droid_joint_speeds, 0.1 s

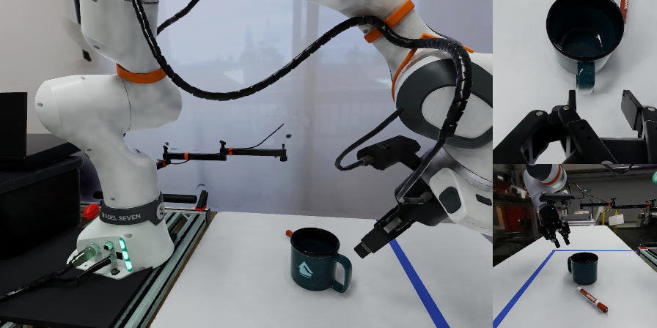R joints -38 26 27 -115 3 111 28, 469 -39 126, -42 33 -84, 64 77 -1, 50. Camera 323 -492 418, -15 94 -30, 99 15 -3

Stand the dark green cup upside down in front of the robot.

[-0.01, 0.22, -0.01, 0.28, -0.03, -0.23, 0.02, 0.43]
